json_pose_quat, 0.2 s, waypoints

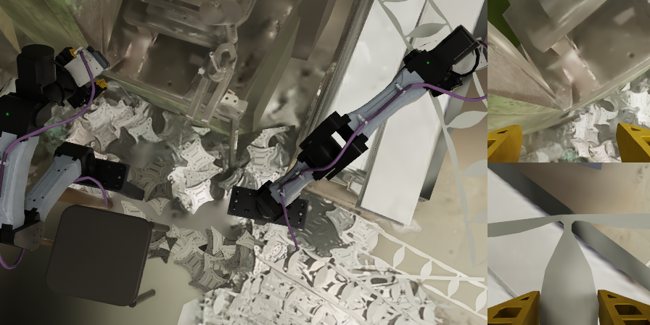R 383 -604 915, 36 -52 -77, -86 -50 -6, 36. L 205 216 968, 68 -17 -72, -58 -73 -36, 63. Camera -109 -204 1969, 17 3 -98, 20 -98 0
{"right": {"position": [0.383, -0.604, 0.915], "rotation": [0.142, 0.811, -0.478, 0.306], "gripper": 0.036}, "left": {"position": [0.205, 0.216, 0.968], "rotation": [0.056, -0.853, 0.362, -0.373], "gripper": 0.063}}

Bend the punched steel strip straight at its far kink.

{"right": {"position": [0.375, -0.615, 0.915], "rotation": [0.220, 0.723, -0.591, 0.282], "gripper": 0.000}, "left": {"position": [0.206, 0.216, 0.968], "gripper": 0.064}}
